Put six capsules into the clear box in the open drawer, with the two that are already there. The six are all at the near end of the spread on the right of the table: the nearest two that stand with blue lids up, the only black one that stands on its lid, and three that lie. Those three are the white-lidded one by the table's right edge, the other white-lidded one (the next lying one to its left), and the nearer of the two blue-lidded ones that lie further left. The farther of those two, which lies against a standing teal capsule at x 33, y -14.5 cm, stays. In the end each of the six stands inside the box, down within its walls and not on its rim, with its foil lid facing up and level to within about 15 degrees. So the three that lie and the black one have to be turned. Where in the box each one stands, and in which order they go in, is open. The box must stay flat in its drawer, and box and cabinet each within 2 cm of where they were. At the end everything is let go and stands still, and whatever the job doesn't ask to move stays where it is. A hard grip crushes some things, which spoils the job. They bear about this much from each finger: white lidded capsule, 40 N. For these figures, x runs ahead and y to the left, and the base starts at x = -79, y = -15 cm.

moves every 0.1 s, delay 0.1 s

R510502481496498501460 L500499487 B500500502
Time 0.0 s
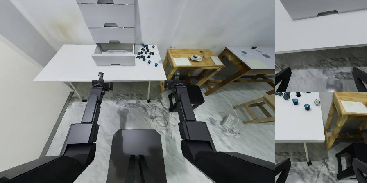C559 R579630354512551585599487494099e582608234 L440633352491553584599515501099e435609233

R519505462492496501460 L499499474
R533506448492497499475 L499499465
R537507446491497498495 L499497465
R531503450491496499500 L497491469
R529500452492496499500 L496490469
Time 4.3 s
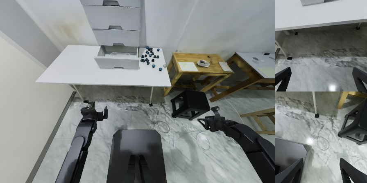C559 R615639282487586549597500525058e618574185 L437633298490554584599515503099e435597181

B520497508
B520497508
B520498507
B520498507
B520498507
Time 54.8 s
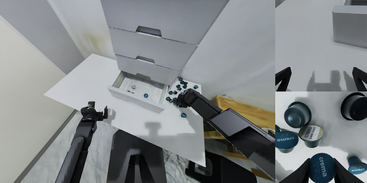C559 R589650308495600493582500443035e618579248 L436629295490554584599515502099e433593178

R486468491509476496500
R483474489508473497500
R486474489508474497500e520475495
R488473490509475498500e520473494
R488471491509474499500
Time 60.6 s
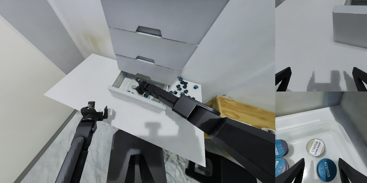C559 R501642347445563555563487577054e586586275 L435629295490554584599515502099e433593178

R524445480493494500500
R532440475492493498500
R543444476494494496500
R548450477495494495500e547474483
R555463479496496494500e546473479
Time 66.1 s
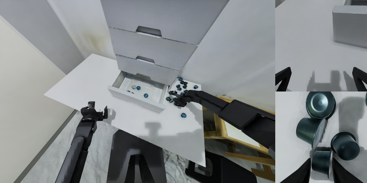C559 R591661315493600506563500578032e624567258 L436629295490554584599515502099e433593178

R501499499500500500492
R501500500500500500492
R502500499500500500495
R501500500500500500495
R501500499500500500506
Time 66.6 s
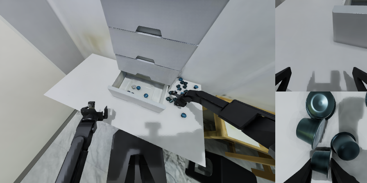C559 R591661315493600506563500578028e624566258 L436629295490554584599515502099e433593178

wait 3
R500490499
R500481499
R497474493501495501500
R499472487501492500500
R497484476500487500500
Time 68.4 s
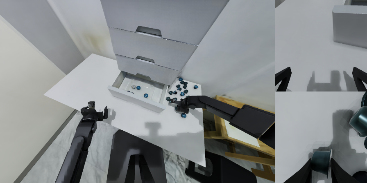C559 R588659302492600505537499593028e630562253 L436629295490554584599515502099e433593178

R498505495
R498505494
R497505494
R497504495
R498502498
hold
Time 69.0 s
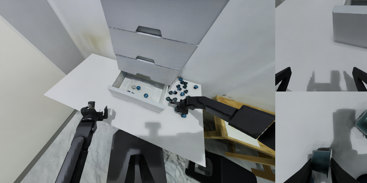C559 R587660300491600504537500593028e629563253 L436629295490554584599515502099e433593178

hold
hold
R500500500500499500524
R500500500500499500524
R500500500500500500515
hold
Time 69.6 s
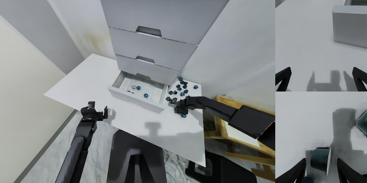C559 R588660300492600504537500593050e629563253 L436629295490554584599515502099e433593178

hold
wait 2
R500489500500500499506
R500478500500500497506
R499462502500501497512
R503451504500503495510
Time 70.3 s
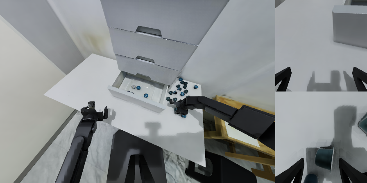C559 R586657299495600500537502593058e629562253 L436629295490554584599515502099e433593178

R507462510500513494507
R502478512501522495500
R501490509500524496500
R494496502497524498500
R492500500496524498500
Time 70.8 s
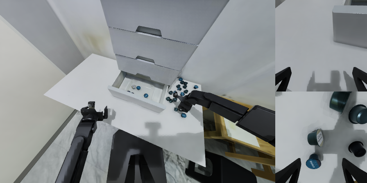C559 R591646301507600497566498575066e632560250 L436629295490554584599515502099e433593178

R492498504497524499500
R494497504496525499500
R497498504496525498500
R496499504496525499500
R498500503495526500500e494504508
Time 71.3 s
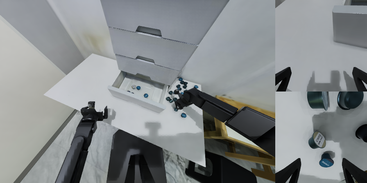C559 R588646302507599485593499537066e627567250 L436629295490554584599515502099e433593178

R500500503495526500500e495501511
R505498508495524498500
R500495512496525500500
R498495513497526501500
R499495513497525502500e497496514
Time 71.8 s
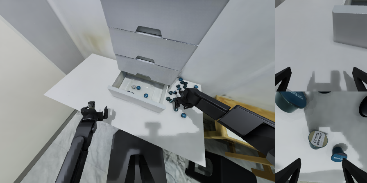C559 R588648300498596472600499490066e624571253 L436629295490554584599515502099e433593178

R501495512497525502500e499492515
R508504513498516498500
R507515510499511500500
R502511507499507501500
R500502505500503501500e499498505
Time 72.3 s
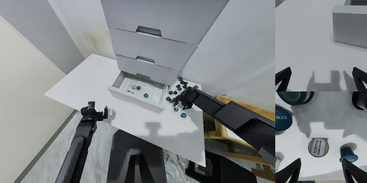C559 R588652302487594468592499460066e621572256 L436629295490554584599515502099e433593178

R502496505e503494504
R506495506
R505493509
R506493509
R505495506
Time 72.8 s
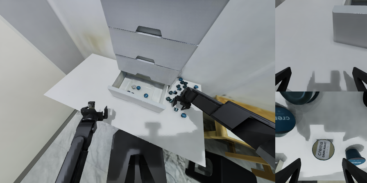C559 R586653303485594468591501459066e620573257 L436629295490554584599515502099e433593178

R505497502
R505498501
R503498501
hold
hold
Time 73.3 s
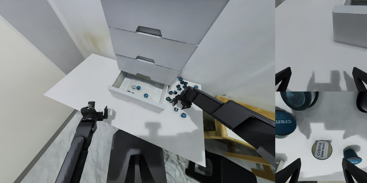C559 R587652304485594469591501459066e620572257 L436629295490554584599515502099e433593178

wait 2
R500507499500499500500
R500513498500498500500
R499513496
R497512495e498499506
R492513495e497499508
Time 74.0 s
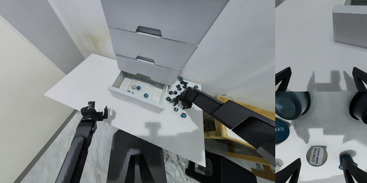C559 R589655304486594470591500459066e620572258 L436629295490554584599515502099e433593178

R497510497
R497508500
R495509498
R492510497
R489511497
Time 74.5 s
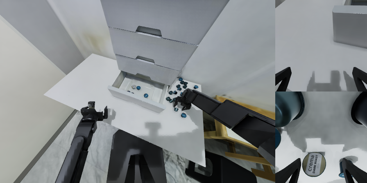C559 R590659303488595470591499459066e620571259 L436629295490554584599515502099e433593178

R488509496499499502495e495502505
R489506496499499501495e496501504
R495502499499498500492
R496500502501499500492
R495501501500500500492
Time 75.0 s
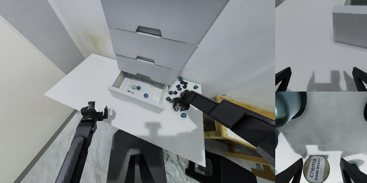C559 R589661302487594469591500459057e619572260 L436629295490554584599515502099e433593178

R494501500500499501492
R495501500500499501492
R495501500500500501492
R496501500500500501492
R497501499500500500492
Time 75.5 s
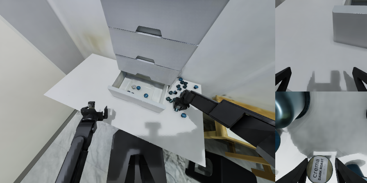C559 R588661302487594469591500460041e618572261 L436629295490554584599515502099e433593178

R500500499500500500492
R499500499500500500492
R500500499500500500492
R499500499500500500495
R500500500500500500506
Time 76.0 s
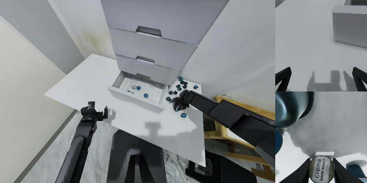C559 R587661302487594469592500460035e618572261 L436629295490554584599515502099e433593178

hold
hold
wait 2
R500488500502500499500
R500476500504500498500
R497459500509496498500
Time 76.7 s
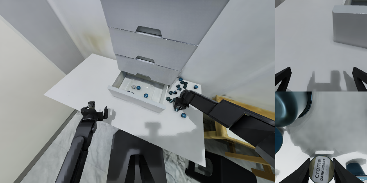C559 R586660303487595470591499459035e619571260 L436629295490554584599515502099e433593178

R505449498511493496500
R502453495513485496500
R494462496514479496500
R489469491512476498500
R489470491512475499500
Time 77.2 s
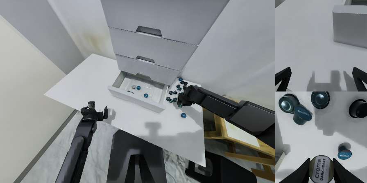C559 R585640305497600491598501479035e628562256 L436629295490554584599515502099e433593178

R495468493513477498500
R495469492513478499500
R493469492513477501500
R494470490512477502500
R491473491511478502500
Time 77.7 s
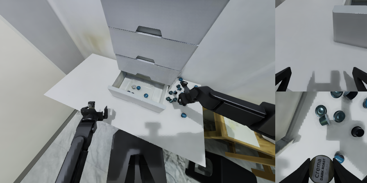C559 R579625306495598517598501521035e635552252 L436629295490554584599515502099e433593178

R487476494511478502500
R470480504510478505500
R461482512510479505500
R449486526511481506500
R436491530509482508500
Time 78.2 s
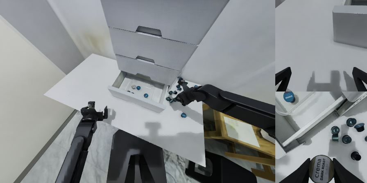C559 R566614308479592532582499557035e636548252 L436629295490554584599515502099e433593178

R434498532506484507500
R442501534506487505500
R445508538507489505500e463530533
R446514537507490505500e460530530
R452527539508496506500
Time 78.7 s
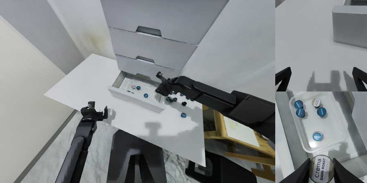C559 R533614323458584535563499578035e621563268 L435629295490554584599515502099e433593178

R460533542511500506500
R472548537510503504500
R477557532510506502500
R489559521507507500500
R495560508502505500500
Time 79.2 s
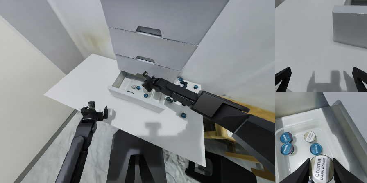C559 R512628344449566555565487575035e601576277 L435629295490554584599515502099e433593178

R505550501499503498500
R510541501498502497500
R508529499
R506526495498500498500e493508495
R503521494e494507494
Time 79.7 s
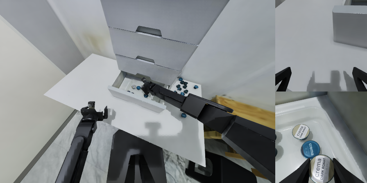C559 R513645348451564559567485572035e592581277 L435629295490554584599515502099e433593178

R503518494497501500500
R503510497
R504506498
R502504498
R502504498
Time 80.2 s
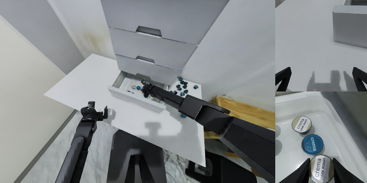C559 R513649347451565558567485573035e591583276 L435629295490554584599515502099e433593178

R501503497
R501503497
R501503497
R501503498
R501502499
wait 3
R499500499500500500516
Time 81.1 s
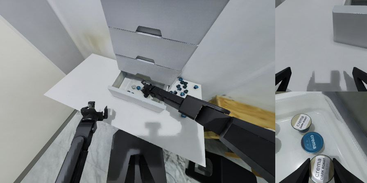C559 R513650347452566558567486573035e591583276 L435629295490554584599515502099e433593178

R500500499500500500516
R499499499500500500510
hold
hold
hold
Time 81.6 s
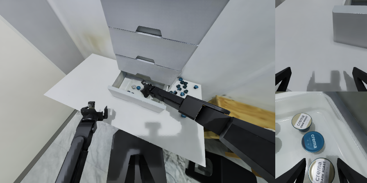C559 R513650346452566557567486573050e591583276 L435629295490554584599515502099e433593178

R499494500
R499490499
R498482499
R500478499
R502471498
R508467497500500500500
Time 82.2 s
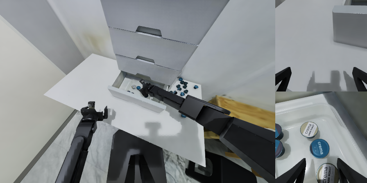C559 R510645345451566557566486574050e592583275 L435629295490554584599515502099e433593178

R515461490497497500506
R519456484495494500506
R532449478494493499509
R540443476494494499507
R549448475496496497507e552467477
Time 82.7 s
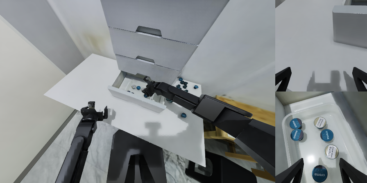C559 R518630333448574542561497579059e606576271 L435629295490554584599515502099e433593178

R553457473497497496500e549467472
R557473469496500496500
R563490464495501493500
R566497464494503493500
R566497468496504493500
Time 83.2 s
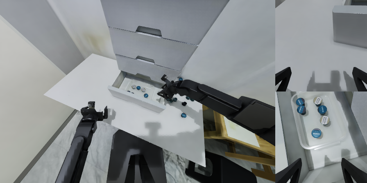C559 R545616319453581535560500580064e628560258 L436629295490554584599515502099e433593178

R566502468496506492500
R565507465494508492500
R560516464493511492500e519468467
R559522464493514491500e514473472
R552531464492517493500
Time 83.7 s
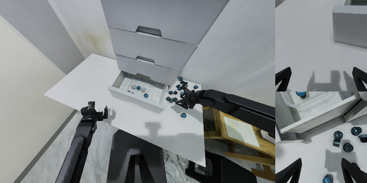C559 R575622304468589533572500570064e641543242 L436629295490554584599515502099e433593178

R551537464491519493500
R545543466490519493500
R543547466489519493500
R529543480493513496500
R515540489496506498500
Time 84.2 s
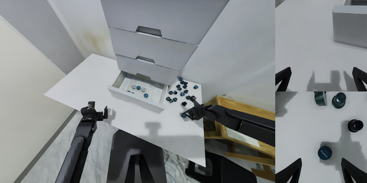C559 R596640290487595528590499544064e642542235 L436629295490554584599515502099e433593178

R503533496498503499500
R503527496
R504515498
R505507498
R504501500
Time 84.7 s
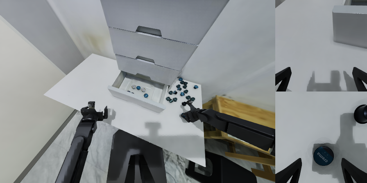C559 R597652288489596526592500539064e640551236 L436629295490554584599515502099e433593178

R503501500
R503501500
R503500500
R502500500
R502499500
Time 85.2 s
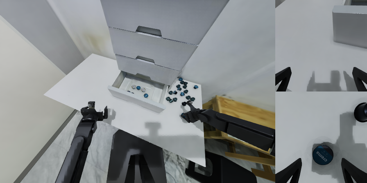C559 R598652288489596526592500539064e639551236 L436629295490554584599515502099e433593178

R502499501
R502499501
R502499501
R501498502
R501498502
R500499502
R500499502
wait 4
R500502502
R500505504
R500509505
R496512503
R494512500
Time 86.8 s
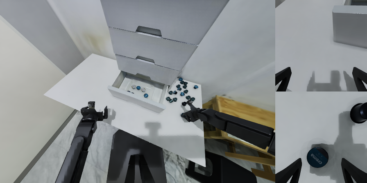C559 R600654290490596526592499539064e639552236 L436629295490554584599515502099e433593178

R495510500
R497509501
R496509502
R495509502
R495507501
